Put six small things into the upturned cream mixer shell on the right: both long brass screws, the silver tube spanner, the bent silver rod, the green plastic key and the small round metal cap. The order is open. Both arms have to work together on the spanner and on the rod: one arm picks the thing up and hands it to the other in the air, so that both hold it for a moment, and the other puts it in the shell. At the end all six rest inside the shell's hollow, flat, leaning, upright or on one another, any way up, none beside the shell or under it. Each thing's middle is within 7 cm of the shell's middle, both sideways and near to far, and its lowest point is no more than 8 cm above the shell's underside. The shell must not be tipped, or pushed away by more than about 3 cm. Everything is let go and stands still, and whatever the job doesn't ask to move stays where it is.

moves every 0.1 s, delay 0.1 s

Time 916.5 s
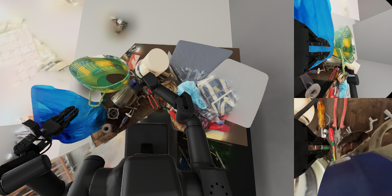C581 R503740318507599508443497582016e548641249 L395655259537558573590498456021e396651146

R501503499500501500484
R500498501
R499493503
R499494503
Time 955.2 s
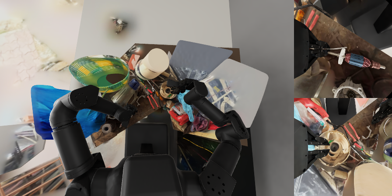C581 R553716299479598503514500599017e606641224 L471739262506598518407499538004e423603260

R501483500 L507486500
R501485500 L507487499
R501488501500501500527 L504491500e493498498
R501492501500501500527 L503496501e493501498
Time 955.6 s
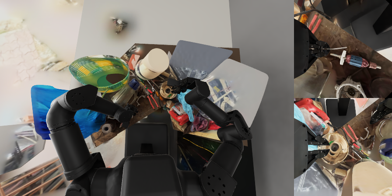C581 R553712299479598503514500599023e606639225 L473735262506598518407499538004e422601260

R501494501500500500520 L502499501
R501494500500500500507
R501494500
R500495500
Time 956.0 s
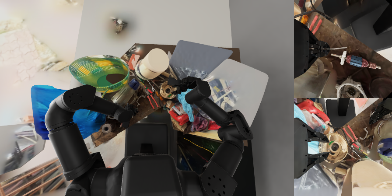C581 R553710299479598503515500599043e607638225 L473735262506598518407499538004e421601260

R500496500
R501496500
R501496500
R501496500
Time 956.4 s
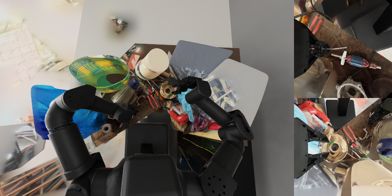C581 R553709299479598503515500599043e607638225 L473735262506598518407499538004e421601260

R501496500
R501496500
R501495500
R501495500 Le495503499
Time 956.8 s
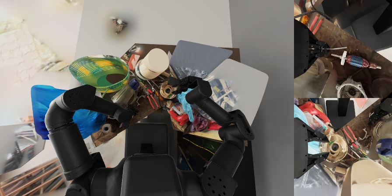C581 R553707299479598503515500599043e607637225 L473735262506598518407499538004e421601260

R501496500 Le495503499
R501496500
R501497500
R501498500
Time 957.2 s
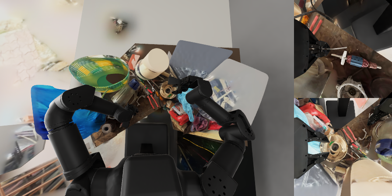C581 R553706300479598503515500599043e607637225 L473735262506598518407499538004e420602260

hold
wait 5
L501499500e499500500
L504499499499497498497e498501499
L509498499498494496497e497501499
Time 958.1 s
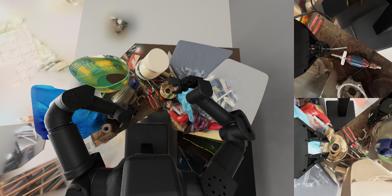C581 R553706299479598503515500599043e607637225 L474735262507598518407500537004e419602259

L513497498496491494497e496502499
L518495498495488493497e495503499
L521493500495485492497e494504498
L525491502494482490497e494504498
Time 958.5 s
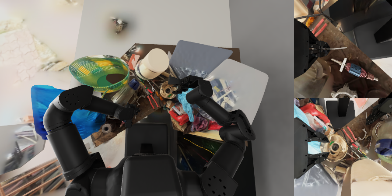C581 R553706299479598503515500599043e607637225 L480733262513598513403510520004e417603259

L526490504493480489497e493504498
L527488507493478489497e492505497
L527486510493477488497e491505497
L527484512492475488497e490505496
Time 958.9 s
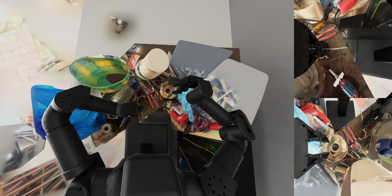C581 R553706299479598503515500599043e607637225 L491728264526596509404526487004e414605258

L523483516492474488497e490505496
L521482519492473488497e489505495
L516482520492473489497e489505495
L513482520492472490497e489506495
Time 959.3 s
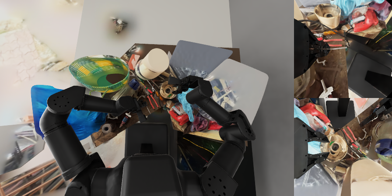C581 R553706299479598503515500599043e607637225 L499722271537592509422536448004e410607256

L509483520491472491497e489506495
L506484518491473491497e489505494
L501486518491474492497e489505494
L497487515490474493497e489504494
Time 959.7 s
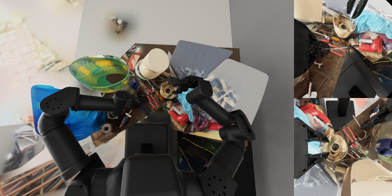C581 R553706299479598503515500599043e607637225 L501716278544589513454534418004e406609254

L495488513490475495497e489504494
L494489509490477496497e490504494
L493489505490479496497e490504493
L491490502490481496497e490503493
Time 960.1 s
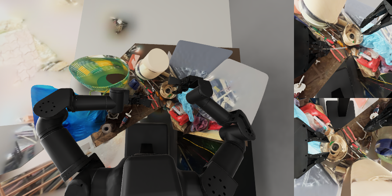C581 R553706299479598503515500599043e607637225 L498711281545588514486522403004e402611251

L492491500491483497497e491502494
L492492498491485498497e493502495
L493492496491487499497e493502495
L493493496492489499497e494502495
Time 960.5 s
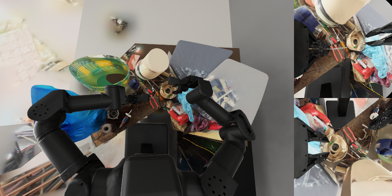C581 R553706299479598503515500599043e607637225 L494708280544589512509509401004e398611249

L496494495494491499497e495502496
L496495496495493499497e495501496
L498496496496495499497e497501497
L498498498498497500497e498500498
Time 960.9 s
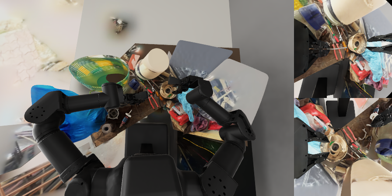C581 R553706299479598503515500599043e607637225 L493706278544589509519501402004e396612248

Le499500499
hold
hold
hold
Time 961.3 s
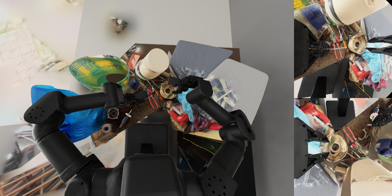C581 R553706299479598503515500599043e606638226 L492706278544589509520500402004e396612248

hold
R449495487500489508500e490507506
R359476452499470524500e472520516
R382479457500475520500e476518513
R411477457500480516500e479514510
R457487479500491508500e489507505
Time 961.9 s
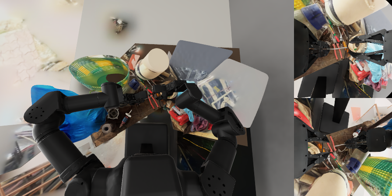C581 R513698285457590493485501599043e600642230 L492706278544589509520500402004e396612248

R476493488500495504500
hold
hold
hold
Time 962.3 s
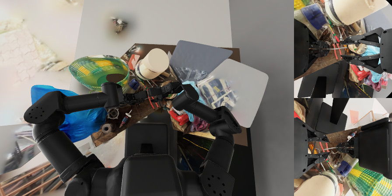C581 R507696282454588491480500598043e598643230 L492706278544589509520500402004e396612248

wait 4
R499501500500500500460
R500500500500500500460
R500500500500499500467
R500500500500499500486
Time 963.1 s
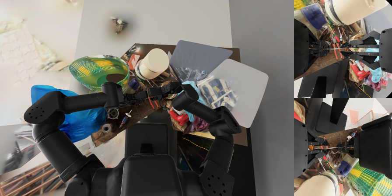C581 R506696282454588490480500598006e598643230 L492706277544589509520500402004e396612248

R500500500500500500494
R500500500500500500494
R500500500501500500494
hold
hold
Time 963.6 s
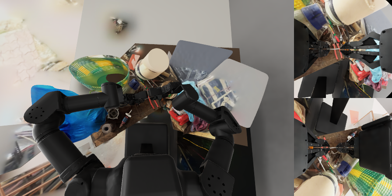C581 R506696282454588491480500598006e598643230 L492706278544589509520500402004e396612248

hold
hold
L500500500500500499525
L500500500500500500525
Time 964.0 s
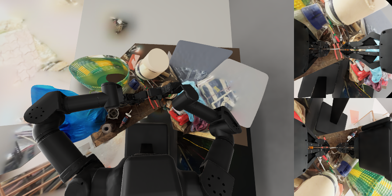C581 R506696282454588491480499598005e598643230 L492706278544589510520501402007e396612248

L501500498499500500520
L500500500500501500508
hold
hold
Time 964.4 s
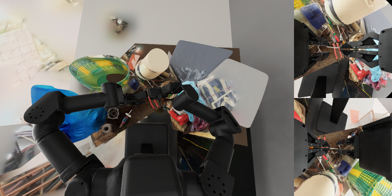C581 R506696282454588491480499598004e598643230 L493706277545589509520500402027e396612247

hold
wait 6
R524501511500505496496e510487500
R578498534500518488496e532458496
R627489553501531483496e546436487
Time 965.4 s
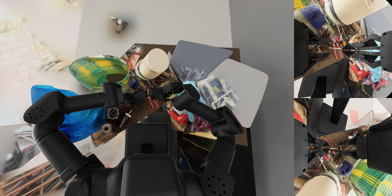C581 R518697285459591493489503599004e603637229 L492706278545589509520500402028e396612247

R617482545503529486496e539445482
R559487522503514494496e518473489
R513496505501503499496
hold
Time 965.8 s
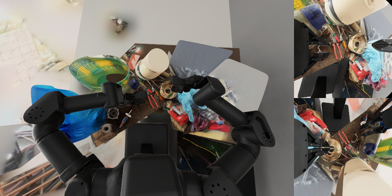C581 R547693296469595504514500599004e613623225 L492706278545589509520500402028e396612247

hold
hold
hold
hold
hold
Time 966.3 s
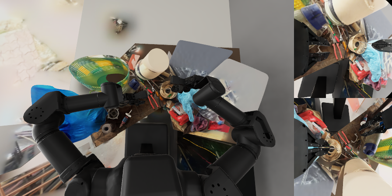C581 R547693297469595505515500599004e613625225 L492706278545589509520500402028e396612247

hold
R501515503e498507500
R506550507e494522498
R511580502e492534494
R511575493e493531493
R505540491e496516496
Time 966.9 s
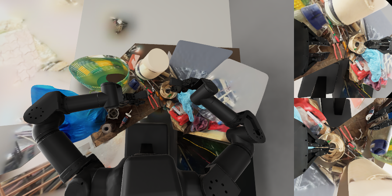C581 R551716299469595505515499599005e611631224 L492706278545589509520500402028e396612247

R500511496
hold
hold
hold
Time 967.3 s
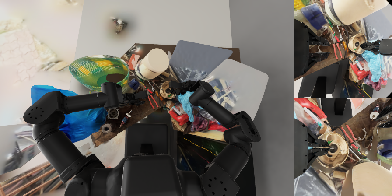C581 R551718298469595505515500599005e611634223 L492706278545589509520500402028e396612247

R499500500500500500516
R499500500500500500516
R500500500500500500514
R500500500500500500506
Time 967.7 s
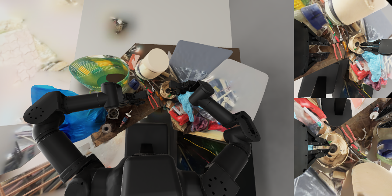C581 R551719298469595505515500599018e610634223 L492706278545589509520500402028e396612247

hold
hold
hold
hold
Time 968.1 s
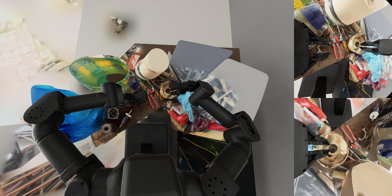C581 R551719298469595505515500599019e611634222 L492706278545589509520500402028e396612247

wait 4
R508486498e506495495
R521461493e517485486
R527454493e519481482
R517472499e511489490
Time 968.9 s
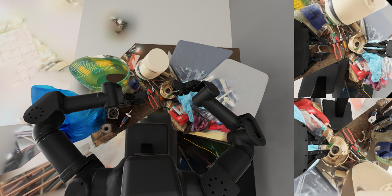C581 R557706296469595505515500599019e614631220 L492706278545589509520500402028e396612247

R505492500
hold
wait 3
R512489497e506495492
R538465489500500501500e519485474
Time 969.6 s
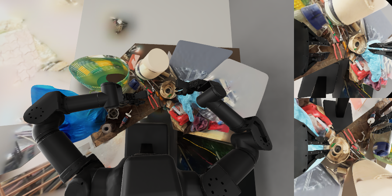C581 R559704294469595504514501599019e618627215 L492706278545589509520500402028e396612247

R560444484e527474459
R555451485501501498500e521475464
R526476493e509488483
R504495498
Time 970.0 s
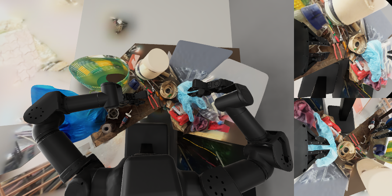C581 R577687289470595504515500599019e624621205 L492706278545589509520500402028e396612247

hold
hold
hold
hold
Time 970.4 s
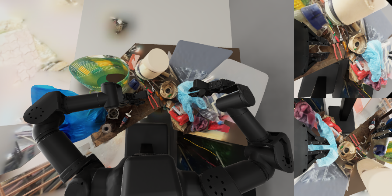C581 R577687289470595504515500599019e624621205 L492706278545589509520500402028e396612247

hold
hold
hold
hold
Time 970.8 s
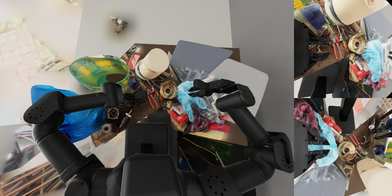C581 R577687289470595504515500599019e624621205 L492706278545589509520500402028e396612247

hold
hold
hold
hold
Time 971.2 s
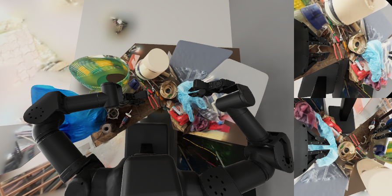C581 R577687289470595504515500599019e624621205 L492706278545589509520500402028e396612247

hold
hold
hold
hold
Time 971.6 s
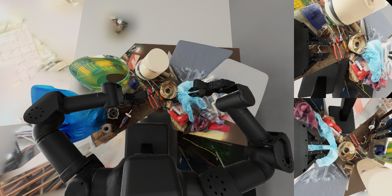C581 R577687289470595504515500599019e624621205 L492706278545589509520500402028e396612247

done
